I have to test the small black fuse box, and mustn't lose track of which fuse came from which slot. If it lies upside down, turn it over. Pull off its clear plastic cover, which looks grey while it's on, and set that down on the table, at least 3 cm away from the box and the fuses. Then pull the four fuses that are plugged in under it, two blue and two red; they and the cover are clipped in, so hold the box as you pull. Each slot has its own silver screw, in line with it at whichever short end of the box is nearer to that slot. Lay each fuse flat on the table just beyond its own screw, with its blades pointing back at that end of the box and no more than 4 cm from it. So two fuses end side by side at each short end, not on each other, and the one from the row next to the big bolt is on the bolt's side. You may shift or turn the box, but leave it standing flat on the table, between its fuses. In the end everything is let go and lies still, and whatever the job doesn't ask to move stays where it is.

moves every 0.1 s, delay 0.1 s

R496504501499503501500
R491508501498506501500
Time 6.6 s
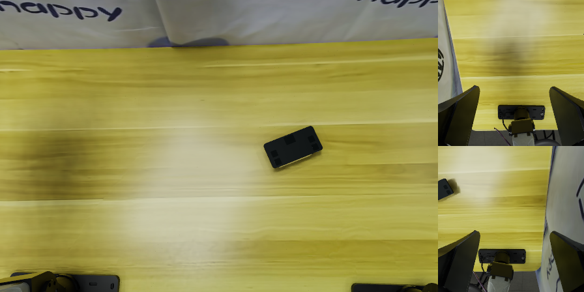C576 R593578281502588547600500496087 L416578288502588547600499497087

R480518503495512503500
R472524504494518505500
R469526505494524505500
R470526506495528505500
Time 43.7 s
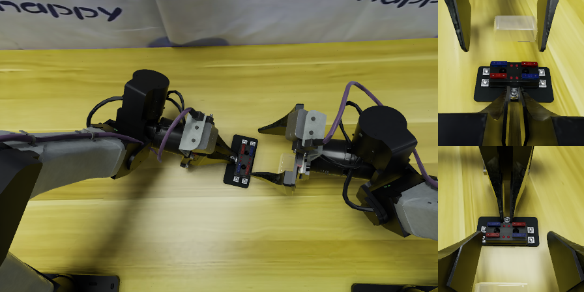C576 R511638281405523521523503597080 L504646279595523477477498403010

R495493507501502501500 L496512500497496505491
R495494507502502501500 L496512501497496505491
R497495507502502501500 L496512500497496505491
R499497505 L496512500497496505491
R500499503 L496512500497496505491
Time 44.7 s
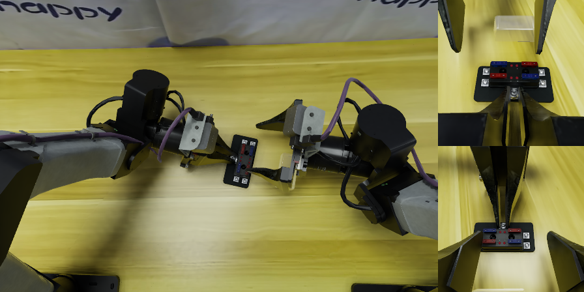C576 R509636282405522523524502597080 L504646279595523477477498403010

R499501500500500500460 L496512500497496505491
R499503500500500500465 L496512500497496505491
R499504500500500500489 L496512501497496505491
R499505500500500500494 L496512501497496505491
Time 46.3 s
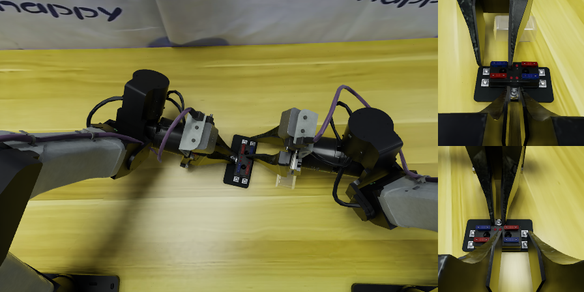C576 R509641284405521524525500597030 L504646279595523477477498403010

R501504495 L496512500497496505491
R501504495 L496512500497496505491
R502504496 L496512501497496505491
R502504497 L496512500497496505491
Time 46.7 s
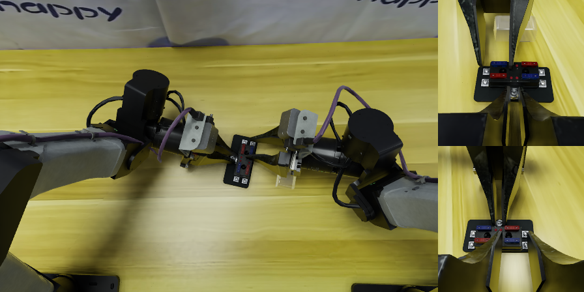C576 R509642283405522524524501597030 L504646279595523477477498403010

R501503498 L496512500497496505491
R501502498 L496512500497496505491
L496512501497496505491
L496512500497496505491
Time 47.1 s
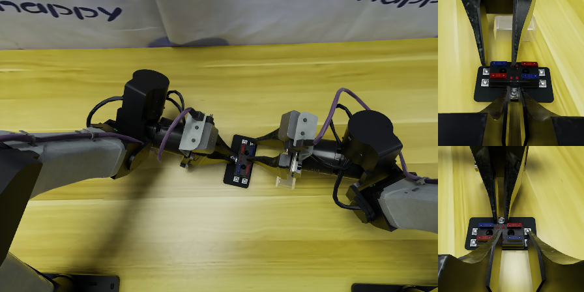C576 R509642283405522524525501597030 L504646279595523477477498403010

L496512500497496505491
L496512500497496505491
R500500500500499500470 L496512501497496505491
R500500500500499500470 L496512500497496505491
R500500500499499500484 L496512501497496505491
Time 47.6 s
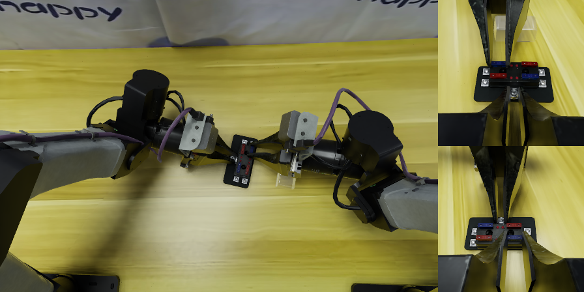C576 R509642283405522524525501597018 L504646279595523477477498403010

R500500499499499500483 L496512500497496505491
R500500499499499500483 L496512500497496505491
R499498500501499501490 L496512500497496505491
R499495501502499501490 L496512500497496505491
R498492502503498502490 L496512501497496505491
R497489502503498502490 L496512500497496505491
R497485503503498502490 L496512500497496505491
R496482503502499501490 L496512500497496505491
R497478503500499501490 L496512501497496505491
R497475503500499500490 L496512501497496505491
R497470503 L496512500497496505491
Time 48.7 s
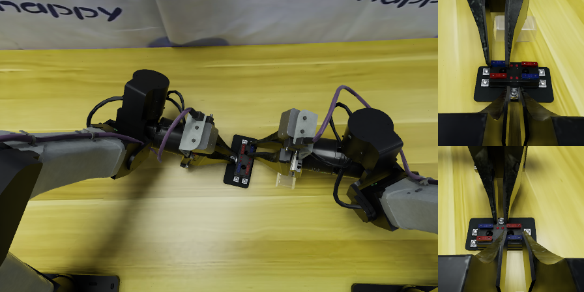C576 R509640283406523524525502597018 L504646279595523477477498403010

R497469503 L496512500497496505491
R499478504497503498490 L496512500497496505491
R502485506492508495490 L496512500497496505491
R504491509488513492490 L496512500497496505491
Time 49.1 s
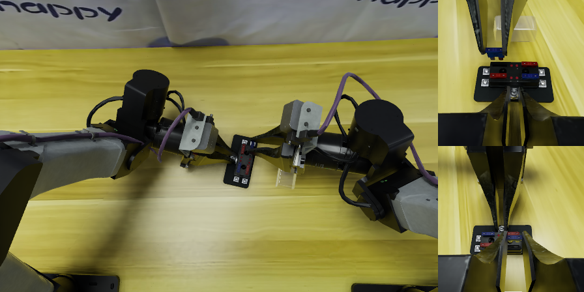C576 R509635283406525524526504596018 L504646279595523477477498403010

R506493512485517490490 L496512500497496505491
R508495514483520489490 L496512501497496505491
R510497514482522488490 L496512501497496505491
R512498513482523488490 L496512500497496505491
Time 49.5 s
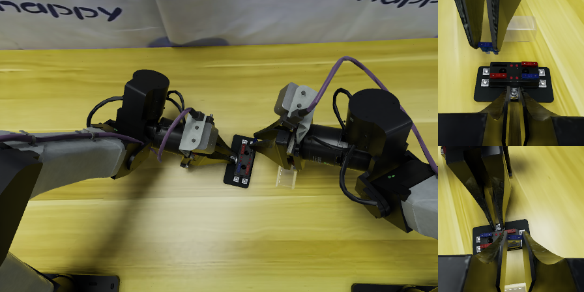C576 R510635286414538533541516590018 L504646279595523477477498403010

R512497512482523487490 L496512500497496505491
R513496512482523487490 L496512500497496505491
R513495512483523487490 L496512500497496505491
R513495511483523488490 L496512500497496505491
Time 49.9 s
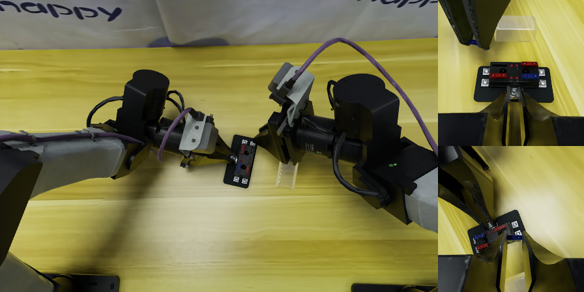C576 R513636290427555540560525576018 L504646279595523477477498403010

R513497510482523487490 L496512500497496505491
R512499509482523487490 L496512501497496505491
R512503509481522486490 L496512501497496505491
R513509506479522485490 L496512500497496505491
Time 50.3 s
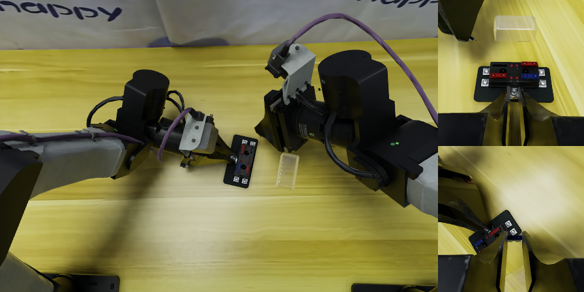C576 R514634294441568544576529558018 L504646279595523477477498403010

R514510505479523485490 L496512500497496505491
R513509503479523485490 L496512500497496505491
R512508502480523485490 L496512501497496505491
R511508502480522485490 L496512500497496505491
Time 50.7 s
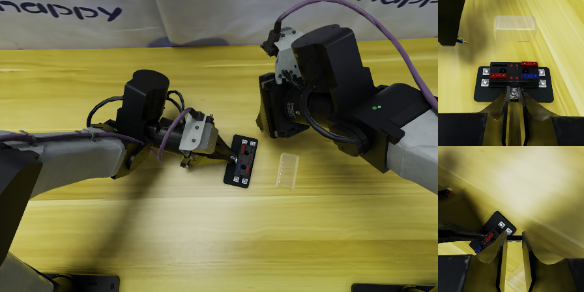C576 R515636297458582539589529536018 L504646279595523477477498403010

R511509502480522485490 L496512500497496505491
R511509501479522484490 L496512500497496505491
R511509499479522484490 L496512500497496505491
R510509497479522484490 L496512500497496505491
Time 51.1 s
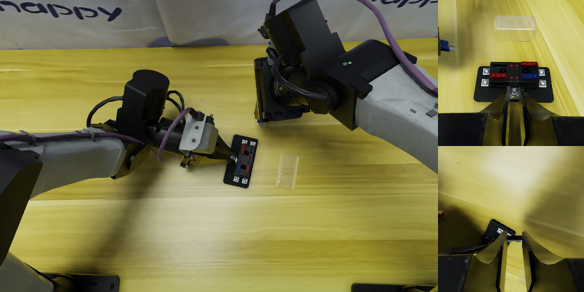C576 R515639301474592530596523513018 L504646279595523477477498403010

R511508494480521484490 L496512500497496505491
R512506492484516486490 L496512501497496505491
R512505490484515486490 L496512500497496505491
R512504491483515486490 L496512500497496505491
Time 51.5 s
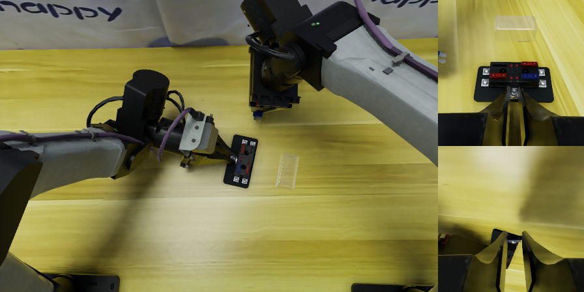C576 R515641303486597519599516494018 L504646279595523477477498403010

R510504493485514487490 L496512500497496505491
R512505491486512487490 L496512500497496505491
R515504488486512487490 L496512501497496505491
R514501490489508489490 L496512501497496505491
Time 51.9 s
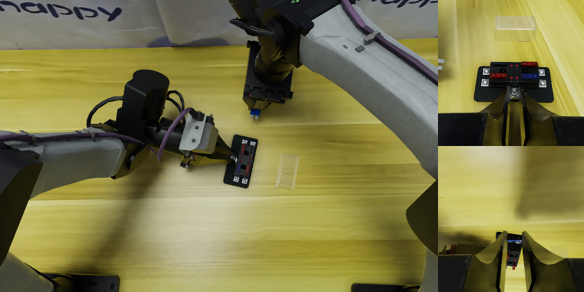C576 R514642304493599510598508481018 L504646279595523477477498403010

R514500489492506491490 L496512501497496505491
R515500488493503492490 L496512500497496505491
R514499491495502493490 L496512500497496505491
R513499493496502494490 L496512500497496505491
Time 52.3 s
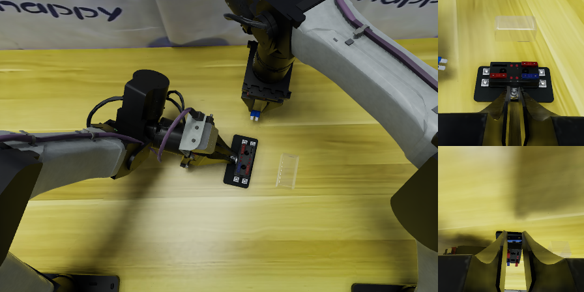C576 R515643303496600505597505478018 L504646279595523477477498403010

R512499494497502494490 L496512500497496505491
R510500495497501495490 L496512500497496505491
R507500496498501496490 L496512500497496505491
R505500497498500497490 L496512501497496505491
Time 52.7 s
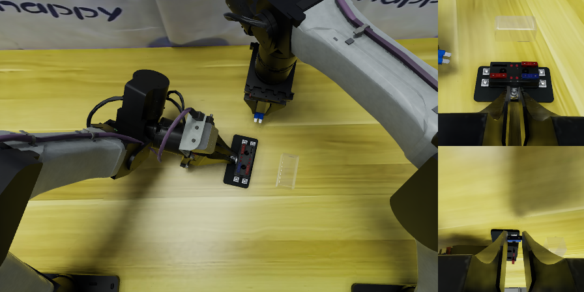C576 R516642302500600503597501477018 L504646279595523477477498403010

R503501498 L496512501497496505491
L496512500497496505491
L496512500497496505491
L496512500497496505491
